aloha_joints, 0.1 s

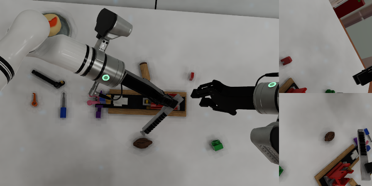R joints 40 59 36 97 119 -36 44, 311 -102 171, 12 65 -75, 42 66 63, 25. L joints -52 -101 -54 -41 -125 70 218, 306 -40 141, -24 -78 -58, -54 -39 75, 10. Camera 159 19 910, 21 1 -98, 5 -100 0
[-0.905, -1.763, -0.949, -0.714, -2.179, 1.215, 3.798, 0.16, 0.697, 1.030, 0.630, 1.690, 2.077, -0.622, 0.762, 0.40]

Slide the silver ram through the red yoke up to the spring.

[-0.905, -1.763, -0.949, -0.714, -2.179, 1.215, 3.798, 0.00, 0.683, 1.065, 0.647, 1.662, 2.104, -0.634, 0.737, 0.39]
